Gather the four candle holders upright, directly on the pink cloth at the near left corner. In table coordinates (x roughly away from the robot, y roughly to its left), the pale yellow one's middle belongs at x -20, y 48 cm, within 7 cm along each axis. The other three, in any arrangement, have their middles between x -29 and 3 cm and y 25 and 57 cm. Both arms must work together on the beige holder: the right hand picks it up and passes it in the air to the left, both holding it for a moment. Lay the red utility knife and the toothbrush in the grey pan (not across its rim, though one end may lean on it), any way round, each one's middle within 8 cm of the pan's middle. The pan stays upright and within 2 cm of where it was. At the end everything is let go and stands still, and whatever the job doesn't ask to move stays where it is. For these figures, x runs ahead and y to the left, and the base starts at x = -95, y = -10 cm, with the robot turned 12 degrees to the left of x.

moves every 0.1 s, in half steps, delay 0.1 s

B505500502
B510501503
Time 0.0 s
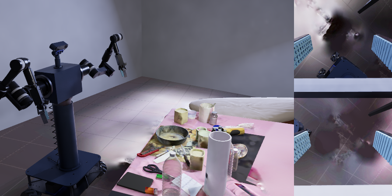C520 R359668599527596489527482406086 L450667833528596490532481407086 E500530

B515501504
B518501505
B519502505
B519502505
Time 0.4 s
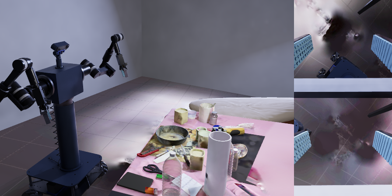C520 R364668598527596489528482406086 L453667833528596491532481407086 E500530

B519502505
B519502505
B519502505
B519503505
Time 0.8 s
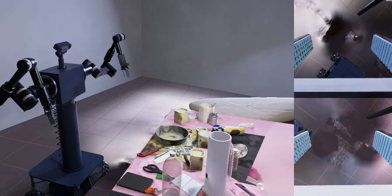C520 R370668597527596490529482406086 L457667833528596491533481408086 E500530

B518503505
B518503505
B518502505
B519502505
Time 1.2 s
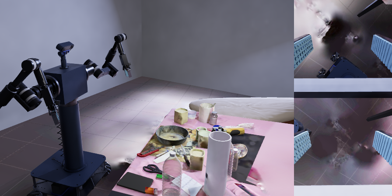C520 R376668596527596490530482406086 L460667833528596491534481408086 E500530

B519502505
B519502505
B519502505
B519502504
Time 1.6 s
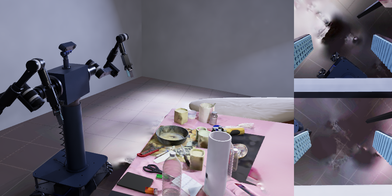C520 R383668595527596490531482407086 L464667833528596491535481408086 E500530

B519502504
B519502505
B519503505
B518503505
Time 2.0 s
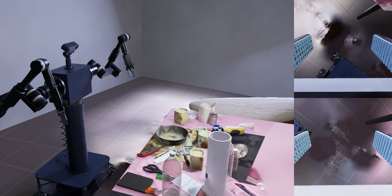C520 R389668594528596490532482407086 L468667833528596492536481408086 E500530

B518503505
B518502505
B519502505
B519502505
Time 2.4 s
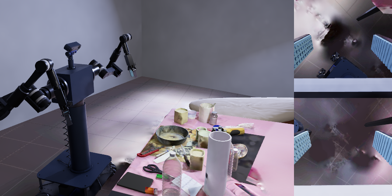C520 R395668594528596491533482407086 L472667833528596492537481409086 E500530

B519502505
B519502505
B519502505
B519502505
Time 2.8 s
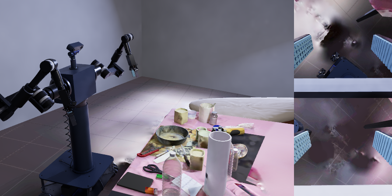C520 R401668593528596491534482408086 L476667833528596492538481409086 E500530

B519502505
B519502505
B518502505
B518503505
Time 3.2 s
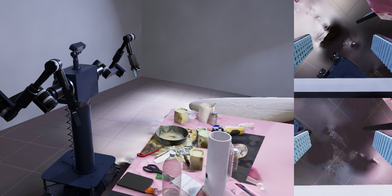C520 R407668592528596491534482408086 L480667833528596492538481410086 E500530

B518503505
B519503504
B519502505
B519502505
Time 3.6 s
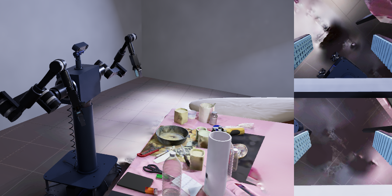C520 R413668592528596491535482408086 L484667833528596493539481410086 E500530

B519502505
B519502505
B519502505
B519502505
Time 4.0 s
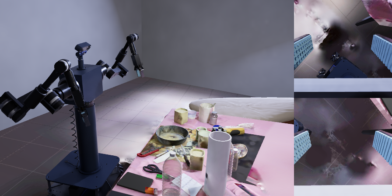C520 R420668591528596492536482409086 L488667833529596493540481410086 E500530

B519502505
B519502505
B514502503
B509501502
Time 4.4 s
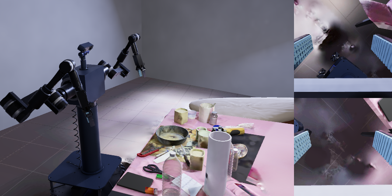C520 R426668591528596492537482409086 L492667833529596493541481411086 E500530

hold
hold
hold
hold
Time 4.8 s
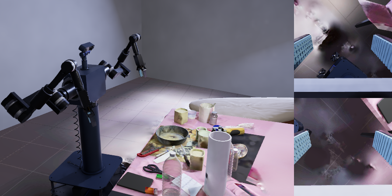C520 R427668591528596492537482409086 L492667833529596493541481411086 E500530

R507500496500502500500
R526500489499508496500
R551500476498516492500
R575502463497524488500
R597504453496530485500
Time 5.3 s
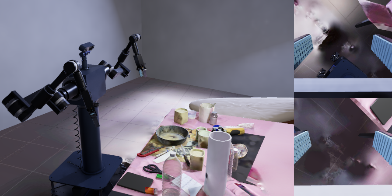C520 R437668586532594487525479405086 L492667833529596493541481411086 E500530

R617506443495532481500
R630508437494534477500
R644510436493534473500
R653516437494530471500
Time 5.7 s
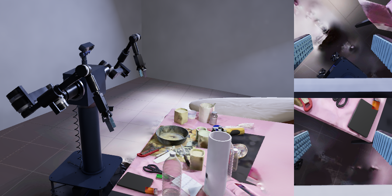C520 R465669573544586474494474404086 L492667833529596493541481411086 E500530

R658520442493526469500
R662522454493522467500
R661526468495518466500
R655532484499512465500
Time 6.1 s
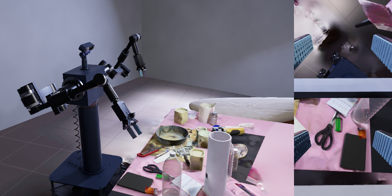C520 R500673562558572462469476408086 L492667833529596493541481411086 E500530

R650540502499506467500
R639546524502500470500
R625550540505494472500
R608554555508492475500
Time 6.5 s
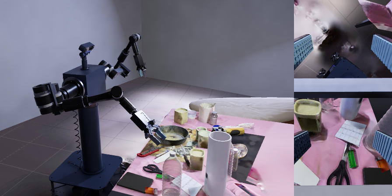C520 R530681566574556463463487408086 L492667833529596493541481411086 E500530

R591556560507490479500
R573550561508488483500
R553546556507490488500
R537534544506492492500
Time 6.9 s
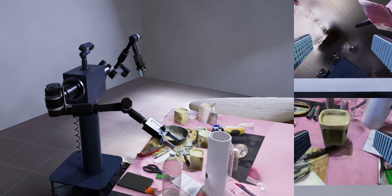C520 R547692578583548471468498405086 L492667833529596493541481411086 E500530

R520520528503494495500
R507506511
hold
hold
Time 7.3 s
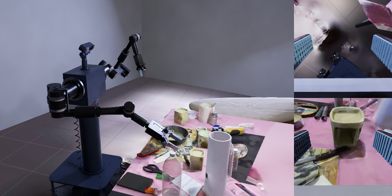C520 R549694582585547474471500404086 L492667833529596493541481411086 E500530

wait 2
L506500498
L518502491501502496500
L536504482502506493500
L557506474503510489500
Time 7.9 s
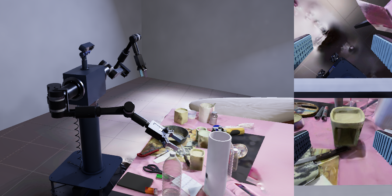C520 R549694582585547474471500404086 L496667831531595493539481410086 E500530

L572510466505512486500
L585512456506514484500
L595514445507520479500
L599518436507524479500
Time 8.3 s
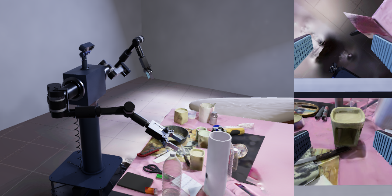C520 R549694582585547474471500404086 L514669822542590493525481405086 E500530

L604520426506526478500
L603524414508528475500
L597530405508530475500
L589534393508536475500
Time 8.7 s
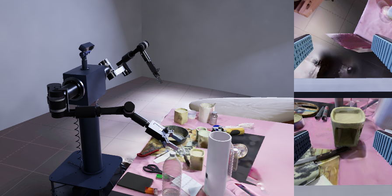C520 R550694582585547474471500404086 L537674804556582487501484401086 E500530

L578534383507538473500
L564536375505538474500
L547540369504540476500
L532540367501540479500
